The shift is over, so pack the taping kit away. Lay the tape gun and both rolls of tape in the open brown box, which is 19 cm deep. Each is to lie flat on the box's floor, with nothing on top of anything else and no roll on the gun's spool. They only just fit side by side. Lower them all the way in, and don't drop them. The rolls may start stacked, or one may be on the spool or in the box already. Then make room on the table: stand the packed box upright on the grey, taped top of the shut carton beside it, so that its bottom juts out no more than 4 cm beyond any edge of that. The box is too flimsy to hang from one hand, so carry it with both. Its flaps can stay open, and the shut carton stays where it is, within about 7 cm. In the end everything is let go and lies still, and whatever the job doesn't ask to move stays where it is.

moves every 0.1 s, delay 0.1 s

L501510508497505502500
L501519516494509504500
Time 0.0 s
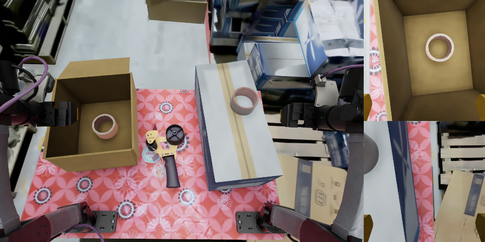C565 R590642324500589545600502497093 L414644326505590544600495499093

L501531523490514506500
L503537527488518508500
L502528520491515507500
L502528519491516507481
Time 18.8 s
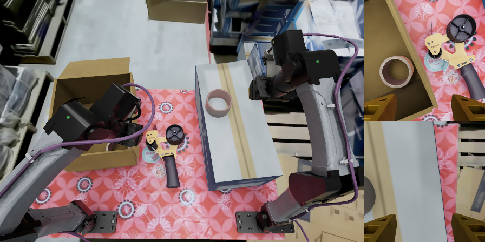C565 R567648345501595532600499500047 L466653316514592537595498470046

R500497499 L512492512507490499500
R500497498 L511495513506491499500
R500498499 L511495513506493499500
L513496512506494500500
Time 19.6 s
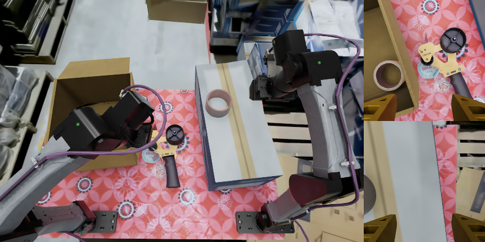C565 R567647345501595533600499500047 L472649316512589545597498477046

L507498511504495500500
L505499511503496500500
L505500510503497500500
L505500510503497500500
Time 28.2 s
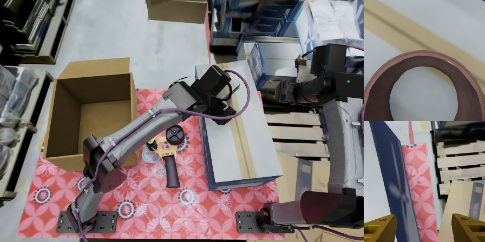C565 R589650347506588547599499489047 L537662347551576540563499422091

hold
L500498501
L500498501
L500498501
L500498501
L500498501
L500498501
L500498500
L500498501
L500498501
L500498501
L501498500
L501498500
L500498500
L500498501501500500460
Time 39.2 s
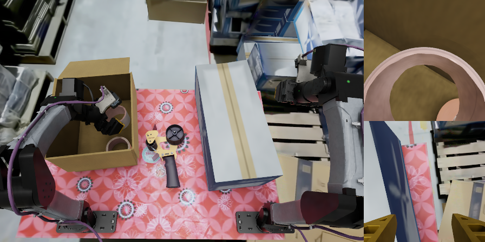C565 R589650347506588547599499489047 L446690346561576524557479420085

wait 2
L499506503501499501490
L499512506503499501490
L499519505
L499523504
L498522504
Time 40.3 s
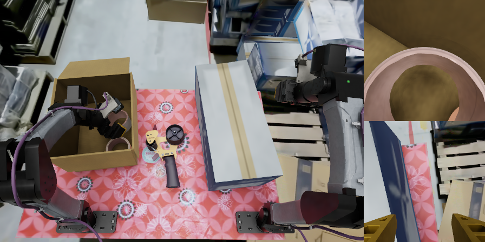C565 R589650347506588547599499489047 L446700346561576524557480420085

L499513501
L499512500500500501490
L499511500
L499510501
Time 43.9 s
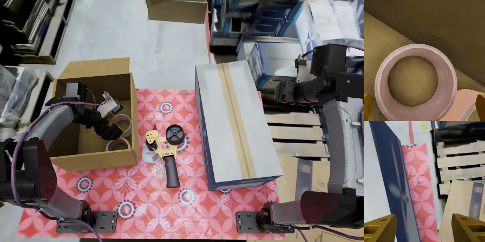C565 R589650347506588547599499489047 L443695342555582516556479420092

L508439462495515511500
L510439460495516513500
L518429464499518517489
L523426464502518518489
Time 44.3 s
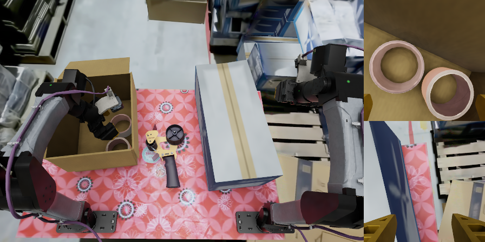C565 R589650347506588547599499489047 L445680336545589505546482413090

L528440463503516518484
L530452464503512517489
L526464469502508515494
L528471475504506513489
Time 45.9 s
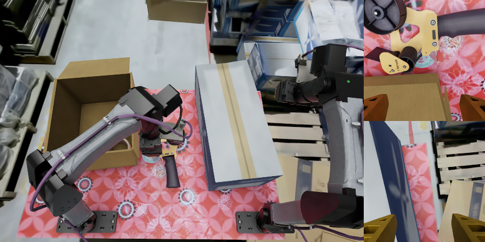C565 R589650347506588547599499489047 L483675315501600499503499400062

L511516500502498498500
L510511500503498497500
L511503500503499497500
L510502500503499497500
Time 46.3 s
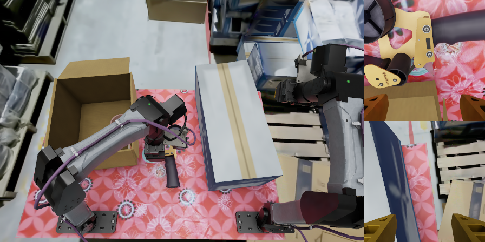C565 R589650347506588547599499489047 L484683314498600497502497400062

L509501501503498497500
L507503501503498497500
L506502500503498497500
L507501501503498497500
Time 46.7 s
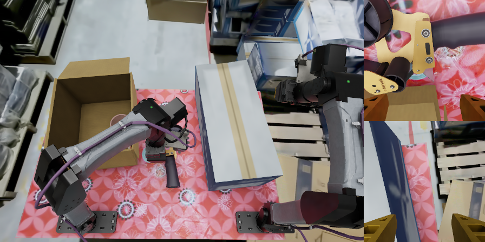C565 R589650347506588547599499489047 L485686313498600497502497400062

L507500501503498497500
L508499501503498497500
L507497501502499497500
L507494501502499497500
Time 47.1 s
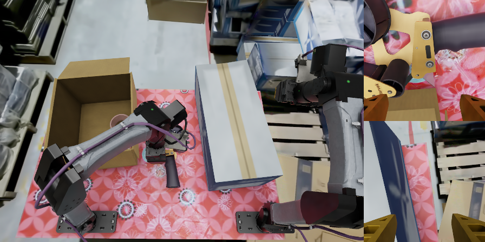C565 R589650347506588547599499489047 L485689314498600497502497400062

L507493500502499497500
L507493500502499497500
L506493500502499497500
L506493500502499497500
L506493500502499497500
L505493500502499498500
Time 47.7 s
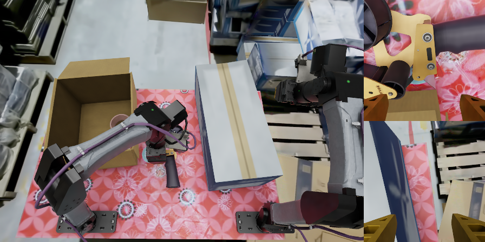C565 R589650347506588547599499489047 L485689314498600498502498400062

L504493501
L503493501
L502493502
L502494502
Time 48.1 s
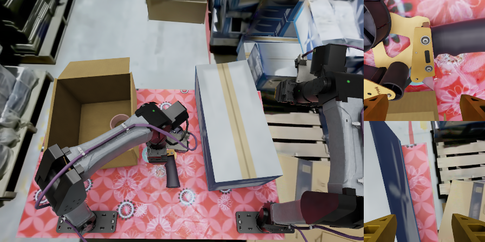C565 R589650347506588547599499489047 L486689313499600498503498400062

L502494502
L501494502
L501495501
L500497500
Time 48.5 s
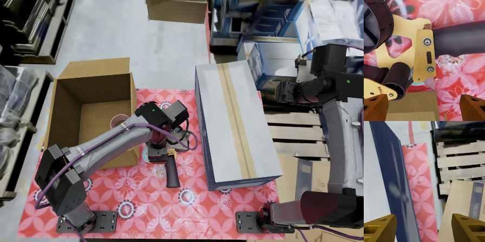C565 R589650347506588547599499489047 L486688314500600499503499400062

L499498499
L499498499
hold
hold
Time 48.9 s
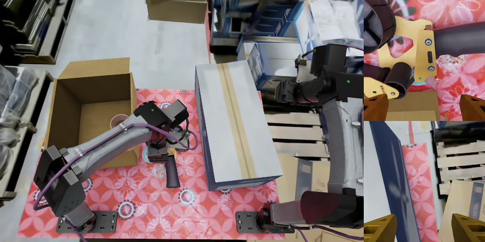C565 R589650347506588547599499489047 L487687314500600500503500400062

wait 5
L499510500
L499518500498500500500
L499526500
L498531500
L500526501
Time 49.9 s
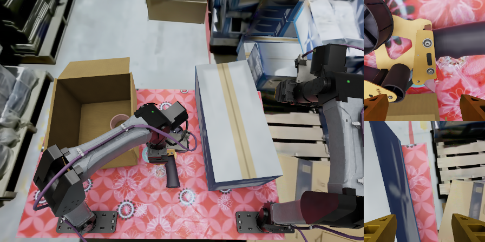C565 R589650347506588547599499489047 L486690313500600499503499400062

L501524503
L502524503
L500526502
L499525500
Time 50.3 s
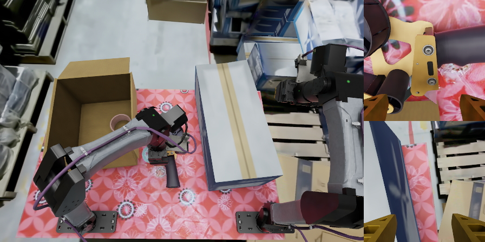C565 R589650347506588547599499489047 L486694314501600500503500400062

L499524501
L499523501497501501500
L499524500497501501500
L498526499496501502500
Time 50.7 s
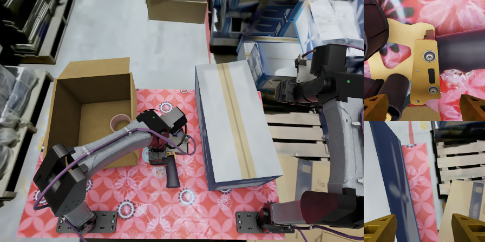C565 R589650347506588547599499489047 L487697314502600501503501400062

L498525498496501502500
L498522499496501502500
L498520498496501502500
L497519498496501503500
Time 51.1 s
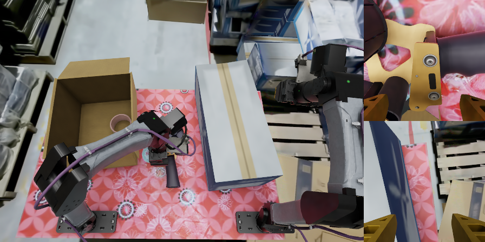C565 R589650347506588547599499489047 L487698314502600501503501400062

L497520497496501503500
L496519497496501503500
L497517497496501502500
L499509498
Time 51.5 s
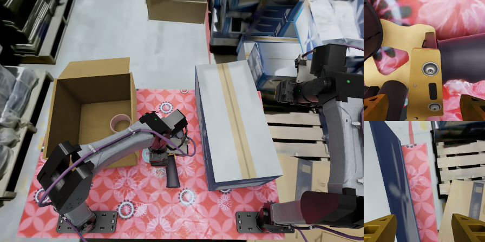C565 R589650347506588547599499489047 L486702314500600500503500400062

L501502500
hold
hold
hold
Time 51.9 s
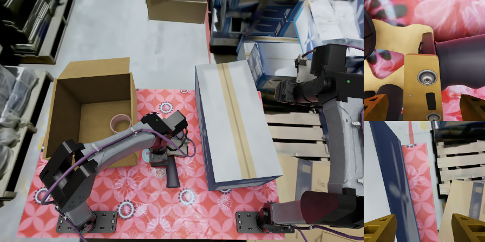C565 R589650347506588547599499489047 L487703314500600499502499400062

hold
hold
hold
hold
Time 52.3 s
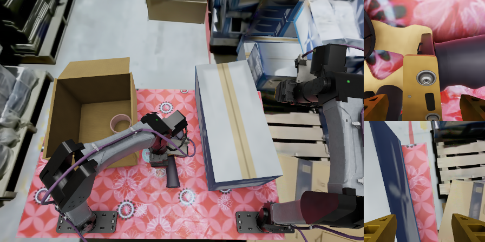C565 R589650347506588547599499489047 L487703313501600498502498400062

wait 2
L499500500500500501460
L499500500500500501460
L499500500500500500460
L500500500500500501472
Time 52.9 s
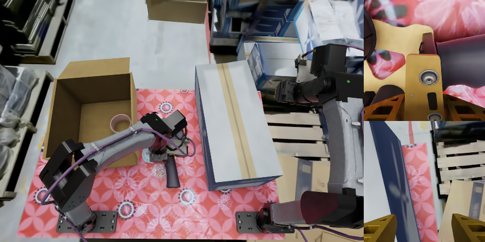C565 R589650347506588547599499489047 L487703314501600498502498400029

L500500500500500501472
L499500500500500501472
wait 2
L500491500
L500483500
L499472500
L499461500
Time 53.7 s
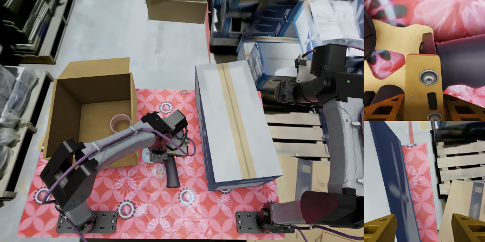C565 R589650347506588547599499489047 L486703313500600497502497400029

L501464501
L501472501502500498490
L500480500
L499482500
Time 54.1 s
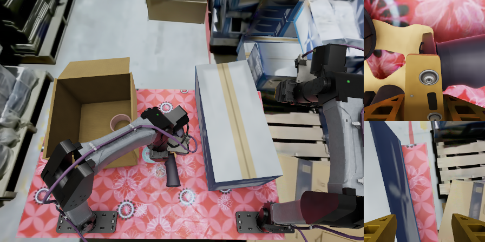C565 R589650347506588547599499489047 L486698313498600496502496400029

L501482501503500497490
L502482502503500497490
L503483503504500497490
L503484503504500496490
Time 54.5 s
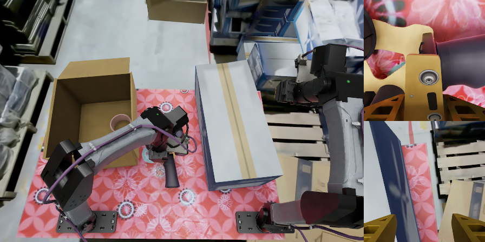C565 R589650347506588547599499489047 L486697313497600495502495400029

L502488502503500497490
L501491501502500498490
L501496501
hold
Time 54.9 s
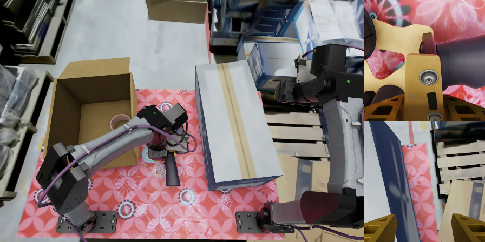C565 R589650347506588547599499489047 L486693313500600497502497400029

hold
hold
L498486504502501500490
L496472507503502501490
L496451513506504500490
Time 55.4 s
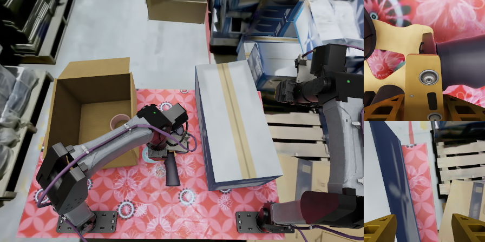C565 R589650347506588547599499489047 L487692314500600497502497400029

L494439518508506499490
L491433522510506497490
L488433523511506497490
L484436524512506495490
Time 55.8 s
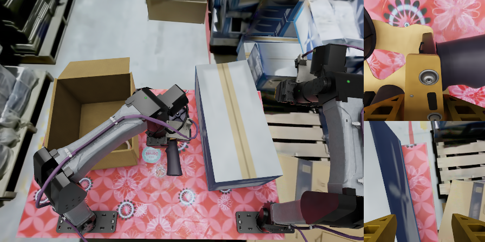C565 R589650347506588547599499489047 L489672320507600506498506400029

L481438525513506494490
L470446528513506493490
L460452530514505493490
L456468527511504494490
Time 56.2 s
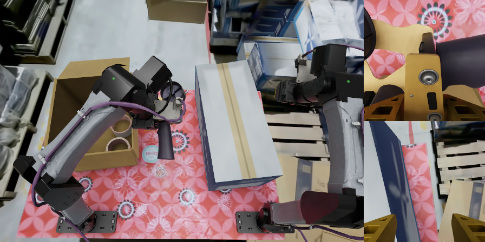C565 R589650347506588547599499489047 L481652329515597518496519402029

L460479522509505495490
L467488519507506496490
L483495515505506496490
L482502515503505497490
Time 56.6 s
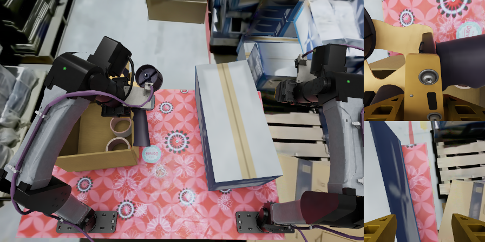C565 R589650347506588547599499489047 L464643334517595526498527404029

L478507515501505498490
L470509517500503499490
L477507515501503499490
L477508514501503499490
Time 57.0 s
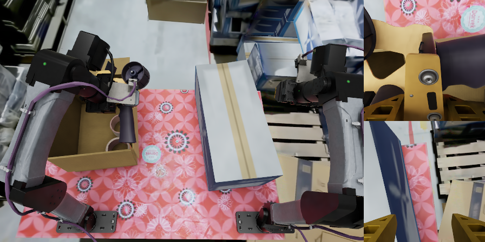C565 R589650347506588547599499489047 L454644337515595525498526403029

L476512513500504500490
L469514514499503500490
L476512513
L477515511499503501490
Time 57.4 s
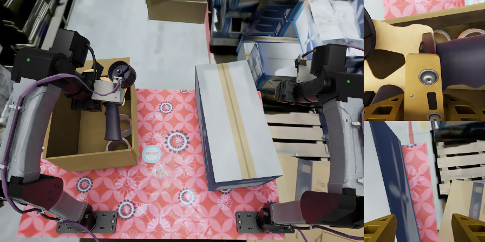C565 R589650347506588547599499489047 L443646339512596524499524403029

L476520509497503502490
L469525509495502503490
L475521510496501502490
L476527509494501503490
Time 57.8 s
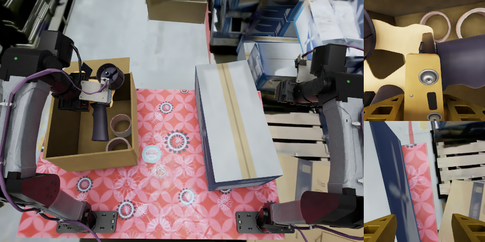C565 R589650347506588547599499489047 L433649340509597521499521402029

L476534508491502503490
L470543508488501504490
L474539510490501504490
L478545512489502504490
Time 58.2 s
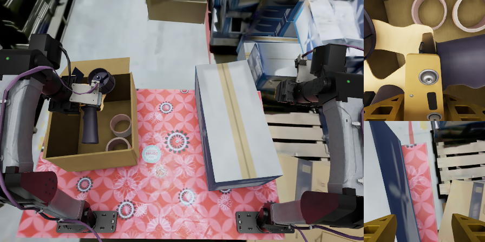C565 R589650347506588547599499489047 L424654339506599515499515401029

L480550515488503504490
L479553517488503504490
L482555518490502503490
L487551515493502503490
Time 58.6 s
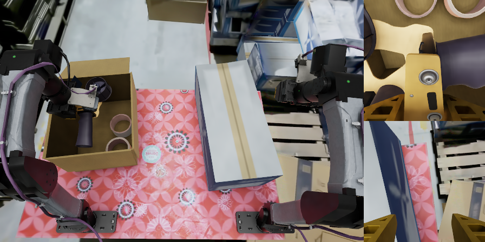C565 R589650347506588547599499489047 L419663339503600503498503400029

L492545512495502502490
L494540511496502501490
L494533511497502501490
L495532510497501500490
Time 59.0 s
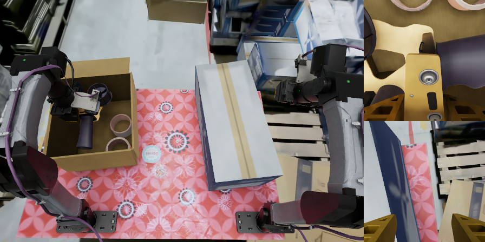C565 R589650347506588547599499489047 L417671340502600500496500400029

L495531508497501500490
L496532506496500500490
L497532505496500500490
L497531506497500500490
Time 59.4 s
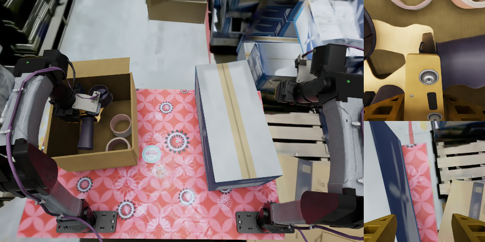C565 R589650347506588547599499489047 L416675341502600499496499400029

L497531506497500500490
L497529506
L497525506
L497522505
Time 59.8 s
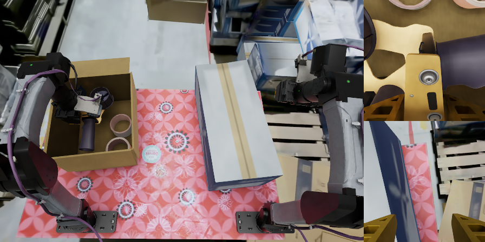C565 R589650347506588547599499489047 L416678341502600499496499400029

L497521505497500500490
L497521504497500500490
L497521503496500500490
L498519503497500500490
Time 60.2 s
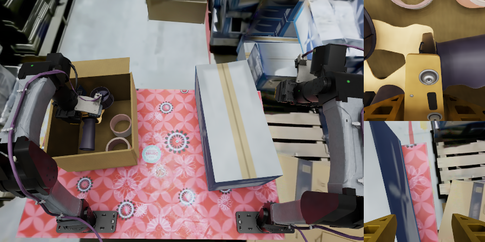C565 R589650347506588547599499489047 L416679341502600499496499400029

L498513502
L499505501
hold
hold
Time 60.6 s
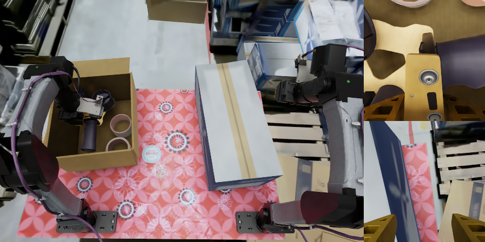C565 R589650347506588547599499489047 L416683342502600497496497400029

hold
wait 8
L500507502501501500490
L500514505502501500490
L500521505
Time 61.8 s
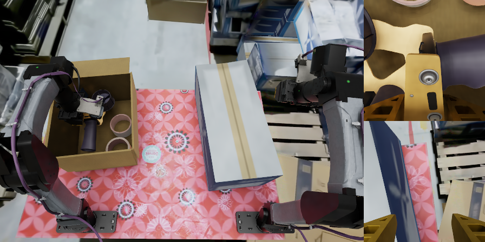C565 R589650347506588547599499489047 L416684342502600496496496400029

L499523507503500500490
L499524508504500501490
L499524508504500501490
L499517508504500500490
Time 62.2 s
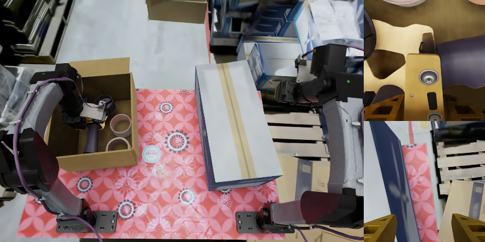C565 R589650347506588547599499489047 L416692341501600495495496400029

L500514508503500500490
L500513507
L500515505
L501515503
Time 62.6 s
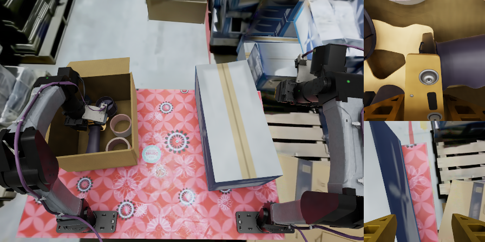C565 R589650347506588547599499489047 L415696342501600497495497400029

L501513503500500500490
L500512504
L500513504
L500515502
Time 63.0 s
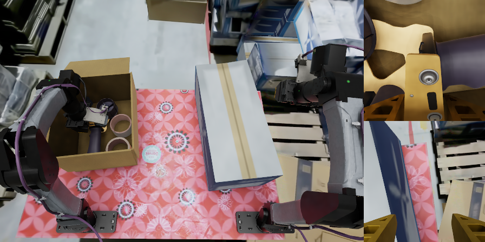C565 R589650347506588547599499489047 L416698341501600497495497400029

L501513502
L501510503
L500507504
L500506504
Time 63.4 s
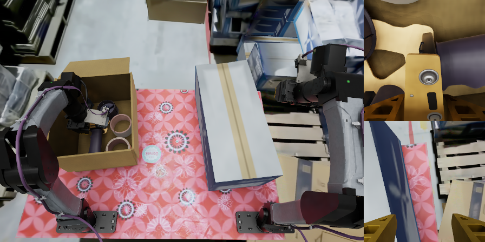C565 R589650347506588547599499489047 L416700341501600497495497400029

L500506503
L500505502
L501504501
hold
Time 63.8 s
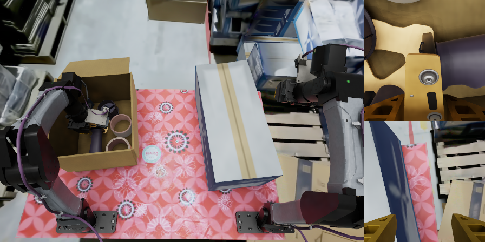C565 R589650347506588547599499489047 L415701342501600497495497400029

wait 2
L501501501500500500526
L501500501500500500526
L500500500499500500523
L501500498
